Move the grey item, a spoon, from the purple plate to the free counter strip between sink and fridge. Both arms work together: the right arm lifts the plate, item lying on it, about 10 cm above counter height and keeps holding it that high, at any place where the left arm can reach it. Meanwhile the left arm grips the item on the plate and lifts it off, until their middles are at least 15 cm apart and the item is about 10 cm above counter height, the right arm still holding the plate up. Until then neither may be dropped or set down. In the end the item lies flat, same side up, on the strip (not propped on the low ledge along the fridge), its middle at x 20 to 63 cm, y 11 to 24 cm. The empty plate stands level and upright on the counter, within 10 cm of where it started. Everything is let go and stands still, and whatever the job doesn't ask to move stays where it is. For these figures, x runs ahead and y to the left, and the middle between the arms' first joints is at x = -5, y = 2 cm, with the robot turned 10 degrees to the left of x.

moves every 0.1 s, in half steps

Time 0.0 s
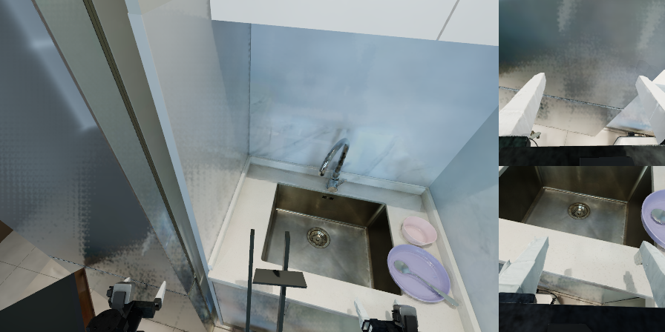C545 R591691303504543590600501496102 L425685312502536593600504497101

R498496502496500496460 L506500498496506500460
R498490504494498494460 L510498495490514501460
R504486508487500489460 L520498493484524499460
R501484512481498487460 L528498491482534497460
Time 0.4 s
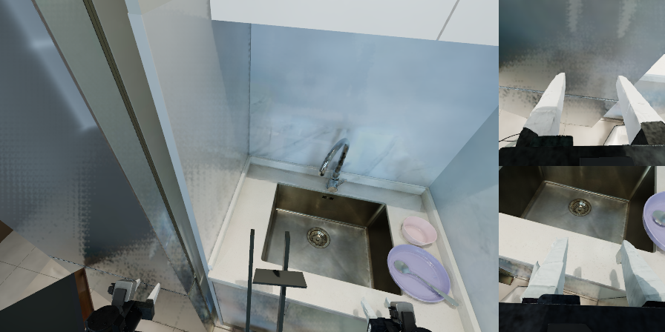C545 R590690303502546589600498498057 L426685312508543590599503490056

R503486516479500485468 L529506488480538497470
R507490520477502485484 L533510488480542495485
R511498521477500485500 L537518486482542495500
R515502523477500485500 L541526486484542493500
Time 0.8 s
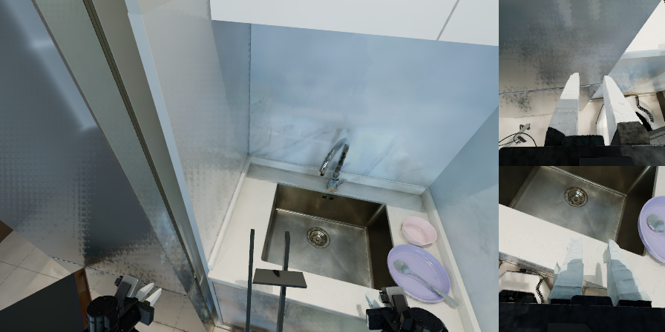C545 R590688306504558582599486504025 L432688309532554578593497464026

R515510523477496487500 L543532484484540495500
R523514525479498487500 L549536481484542495500
R525524525481494487500 L553534481484542497500
R531528522483492485500 L559530481486544497500
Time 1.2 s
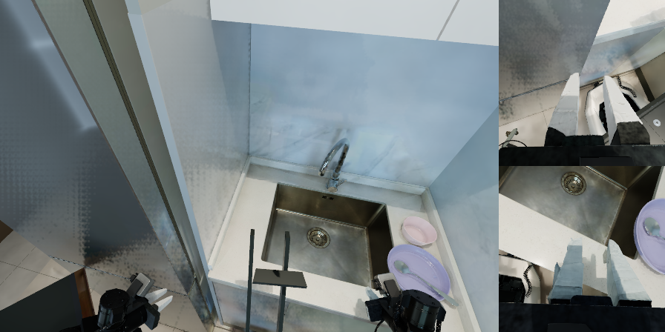C545 R593690311507566575596476512025 L441694307551560561582489443026

R533530518483490487500 L569524478488544501500
R535534514483490489500 L579520474490548505500
R550530507485500491500 L573512486495534510500
R534520502490504497500 L546504490498518508500
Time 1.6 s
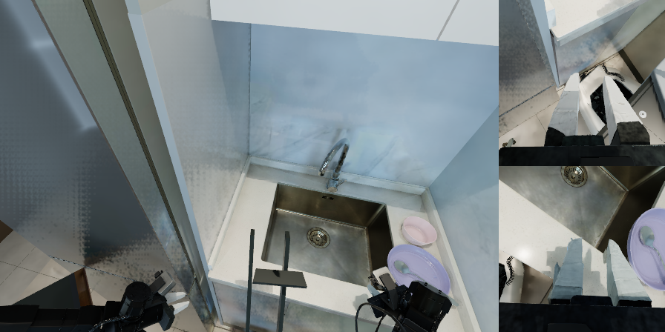C545 R597694313505571571592469524025 L453697305560565546568487428026

R532518502490504499500 L553496485502516506500
R518512505494496496500 L553490483504518504500
R526514505492496496500 L567484486508514506500
R530512504492492494500 L568478500514498505500
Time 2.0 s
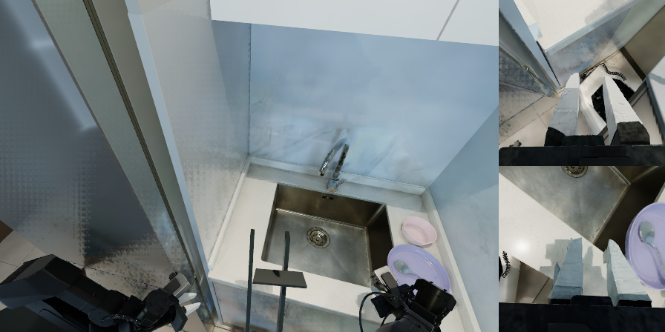C545 R601696314504573568590467530025 L462696304560565547566493425026

R530512504492496496500 L564480495512500505500
R532512502492496498500 L564482491516496503500
R532512502492492496500 L568476492522488501500
R534510500494498498500 L563482487518492501500
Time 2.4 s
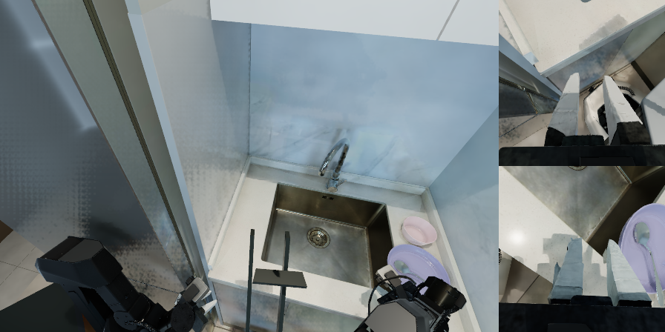C545 R605698314503576565586466537025 L474692304554560559572503430026

R534512500494494500500 L557494489518488503500
R538512500494490498500 L554502495524478501500
R546514500492492498500 L542522504522478507500
R546514498492492498500 L523538513517478511500
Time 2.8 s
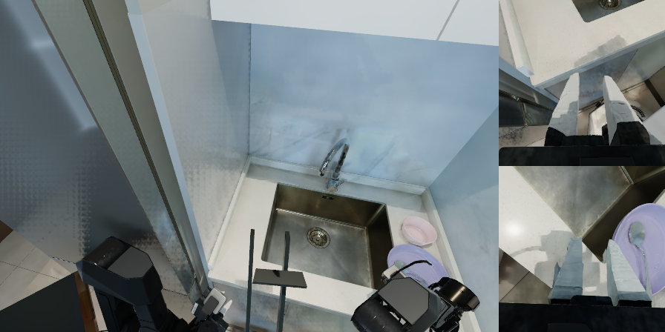C545 R610699315500578563582464545025 L483691304546552572580510441026

R546514496494490500500 L496542536515474513500
R546514496496490500500 L486544547511474515500
R548516493496492500500 L493540558509470516500
R542516494496492500500 L507532562509470514500
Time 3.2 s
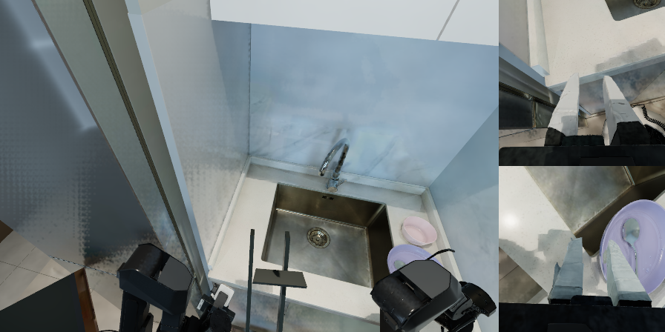C545 R618701314495579561575462555025 L483699314525548584589523460026

R534512494498496502500 L513524547507478510500
R526510495498498502500 L524512533502486504500
R522508495498498500500 L531500524502492500500
R518506495500498500500 L533494520502494498500
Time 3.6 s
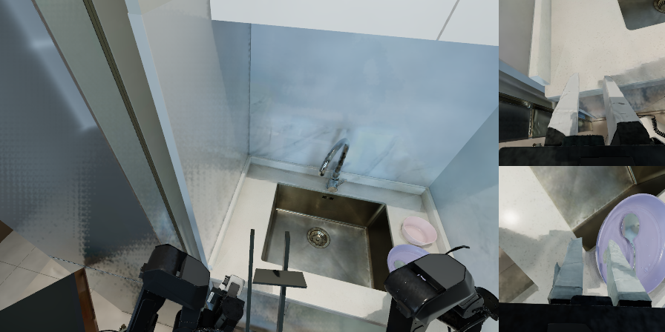C545 R621702314493580560573463558025 L486701320516547587591527469026

R516504495500498500500 L527498517
R516504495 L523498513500496500500
R514504497500500498500 L519498511
R512504497500498498500 L519496509
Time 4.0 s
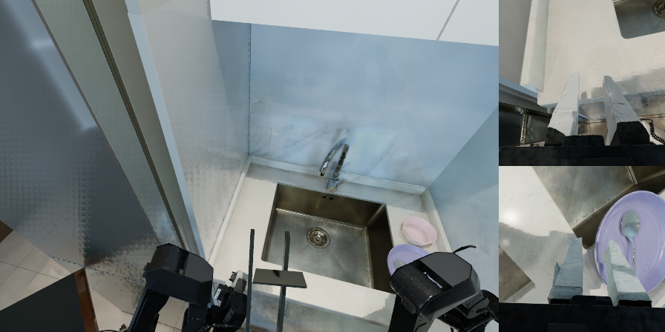C545 R623703313492580560571463559025 L491701323514547587592526472026

R510502497 L515498509502498500500
R512502497 L514498507
R512502497500500500500 L516498507
R510502497 L512496505
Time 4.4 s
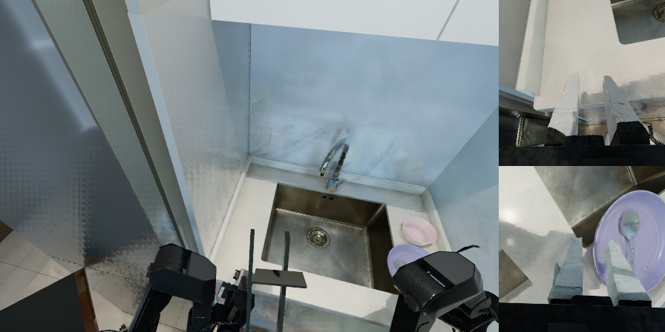C545 R624703313491580560570462560025 L493701324512546588593526473026

R508502498 L506498504
R506500500
R506500500
R506500500
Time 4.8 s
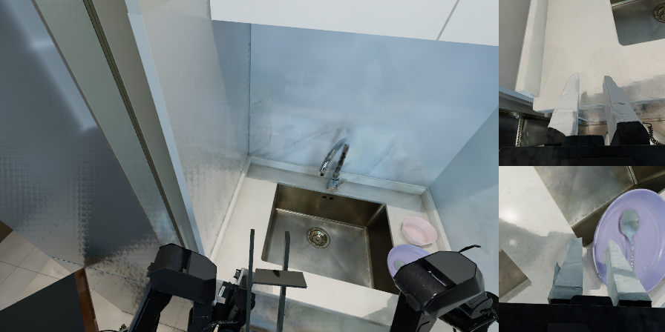C545 R624704313491580560570463560025 L493701324512546588593526473026

hold
hold
hold
hold
R512524507
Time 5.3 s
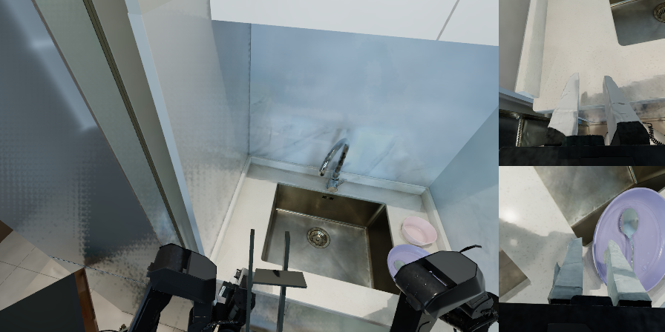C545 R625704313491580560571463560025 L493701324513546588593526473026

R525548517
R515556517
R503552512498496504500
R498542508
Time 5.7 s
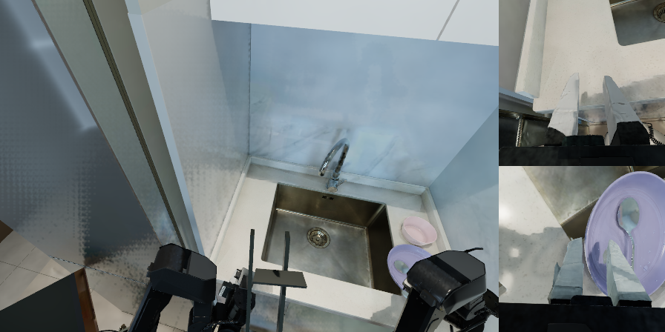C545 R631711316494579561570460559025 L493701324513546588593526473026

R496534508
R494524506
R492516504
R492510500498498504475
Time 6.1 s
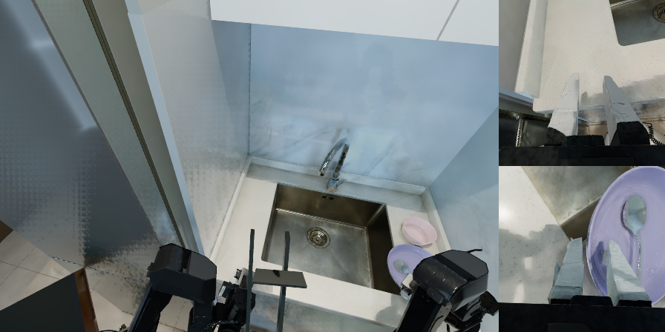C545 R632715317493579560570461559019 L493701324513546588593526473026

R492506500498498504475
R492504502498498502488
R492502502
R492502502
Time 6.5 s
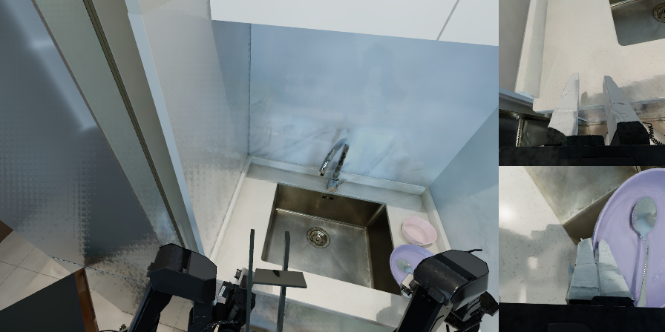C545 R631715317493580560571462560005 L493701324513546588593526473026

R494502502
R496482502
R498460502
R502430502
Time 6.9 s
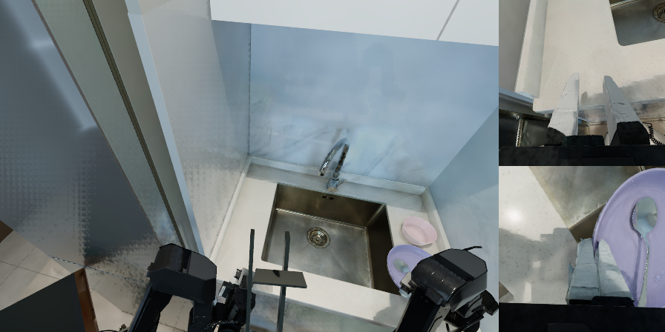C545 R628713316488581558572467561005 L493701324513546588593526473026

R512406505504500494496
R516430505506502492496
R516466503504502492496
R508490500
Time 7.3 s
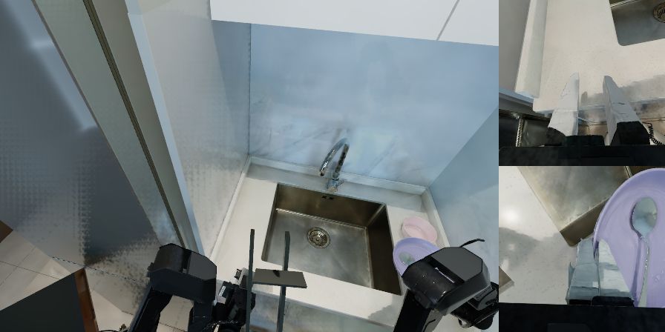C545 R629703317489580559571465561005 L493701324513546588593526473026

R508494500
R508494500
R508494500
R508494500
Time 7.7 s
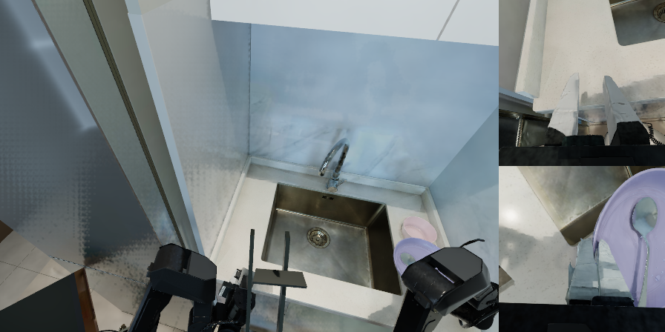C545 R630703317490580559571464561005 L493701324513546588593526473026

R504496500
hold
hold
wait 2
R487482511500494500496 L520500507502496500500
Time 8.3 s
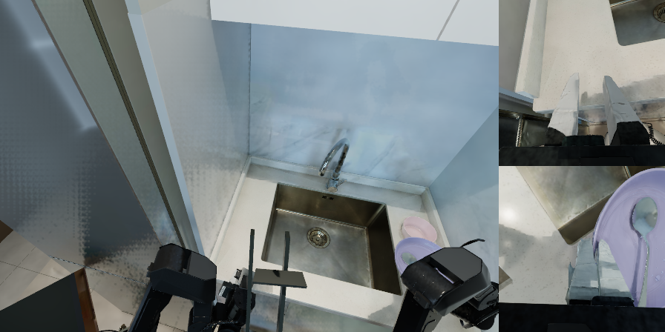C545 R630702317491580559571464561005 L494701325513546588593526473026

R473462519500486500496 L541502512504494502500
R462454530500478498496 L561504519506494502500
R454456537502472498496 L567506524506494502500
R450462537500470500496 L570506526504494500500
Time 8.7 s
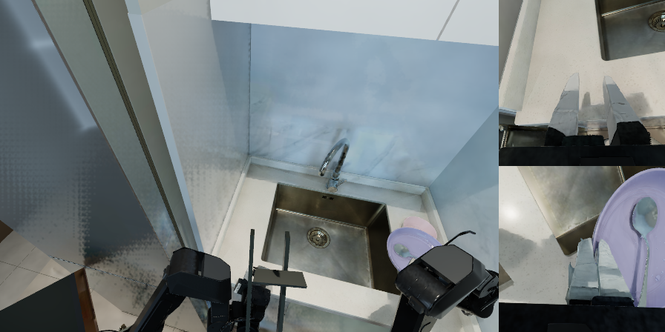C545 R624694321484580557562463569005 L506701328510543590593528476026

R450470533500470500496 L568500528502498500500
R448478531500470500496 L570494530500504500500
R447482529498470500496 L568490532500506498500
R445484527498468500496 L564480535498512496500
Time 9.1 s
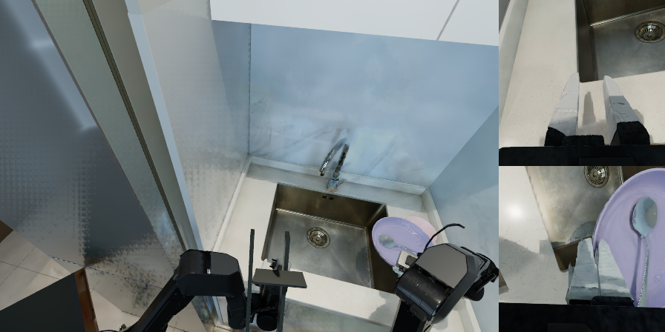C545 R615690327474581553548463580005 L519700333514543589592528472026

R443486527500466500496 L560472535494518496500
R449490523500470502496 L546468532494516496500
R449494519498468500496 L546460534492516492500
R445498517498466500496 L552464533490518493500
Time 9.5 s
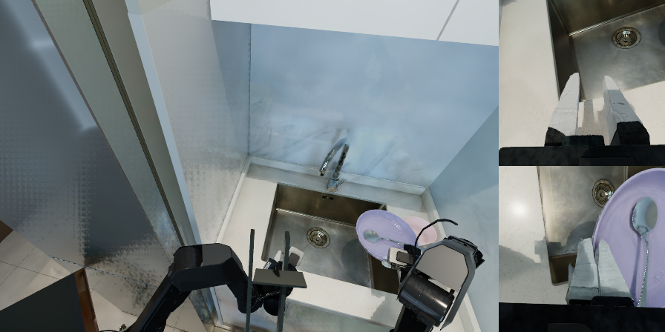C545 R606689330465581546531464588005 L530695338527547584587525457026

R451500515500470502496 L542468532492514494500
R453500513500470502496 L544466536492514492500
R451500513498468500496 L552468537490518495500
R453500513498470502496 L548468537490516495500
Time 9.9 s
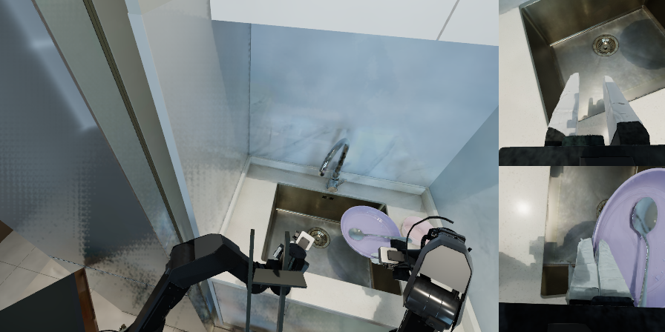C545 R598688333457581539513463592005 L540689344540552576581518445026

R451500511498470502496 L548468539492516492500
R450502509496468502496 L552472541490520493500
R452502507496470502496 L546478538492516494500
R450502509498468502496 L544472542492516494500
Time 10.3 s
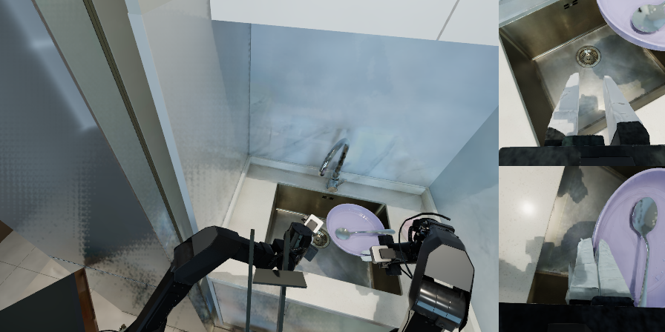C545 R591688334451582529496464593005 L551683351552554566574510433026

R442502507498462502496 L550468539490524493500
R454502506498470502496 L532476534494516494500
R450502507496468502496 L526474537496514492500
R442502507496462500496 L534472532491524490500
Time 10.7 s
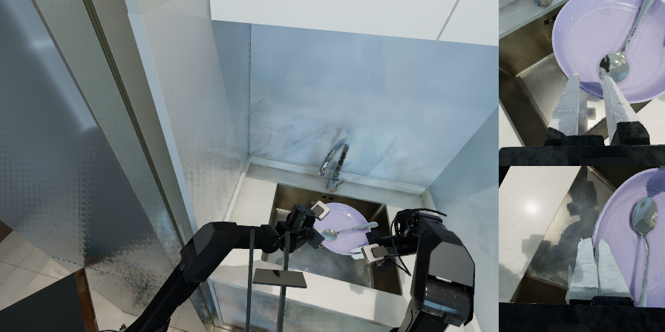C545 R583688336446582518476464590005 L559678356565555553562502422026

R452502507498472502496 L524480529496514492500
R456504506496474502496 L503490520
R454504504496472502496 L498504502
R450502507498470502496
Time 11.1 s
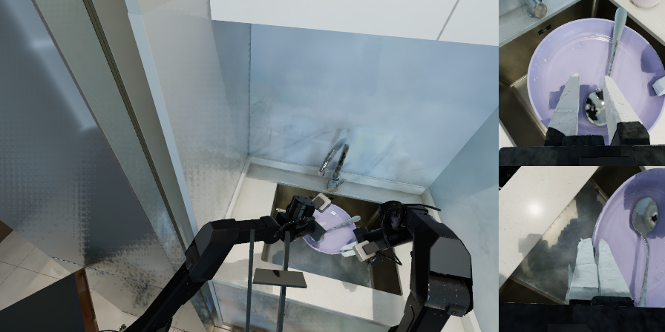C545 R575688337444582508461465585005 L560676359568553550560499420026

R458504506496476502496 L498504500
R466502504496480502496
R472502504496484502496
R474502503498486500496
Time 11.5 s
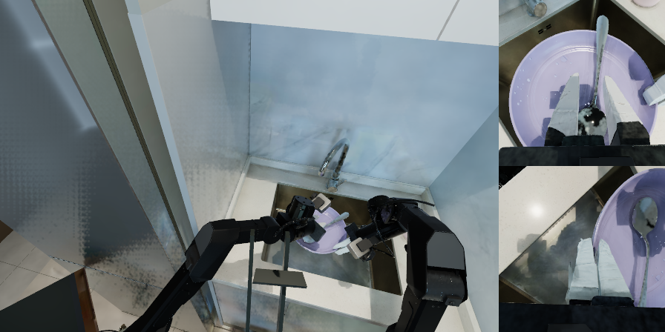C545 R570688339443582501452465580005 L560676359568553550560499420026

R476502501498486500496
R476502501498488502496
R476502501498488502496
R480502499498488500496
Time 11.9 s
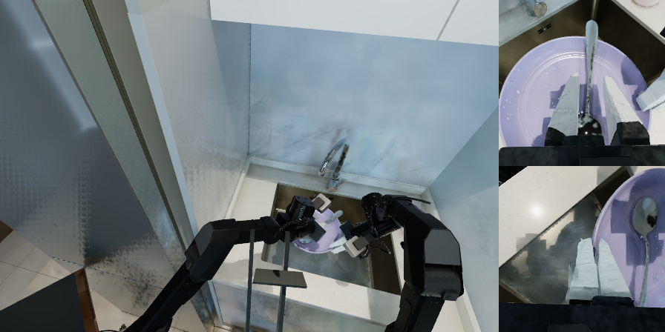C545 R568688340443582498448465578005 L560676359568553550560499420026

R486502499498492500496
R490502497
R492502496
R492502496
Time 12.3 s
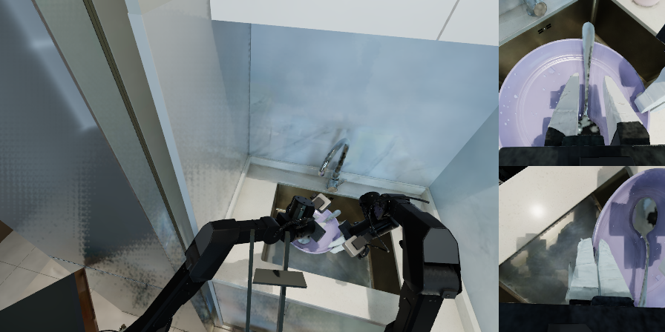C545 R567688340443582497445465576005 L560676359568553550560499420026

R492502494
R494500496
hold
hold
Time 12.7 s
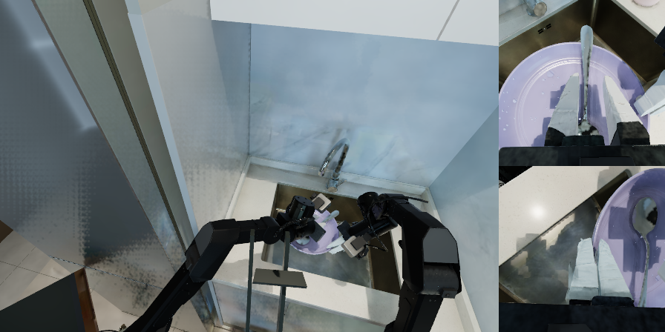C545 R566688339443582496445465576005 L560676359568553550560499420026

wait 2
L507524510500504500500
L513550521500508500500
L511558521
L509554516
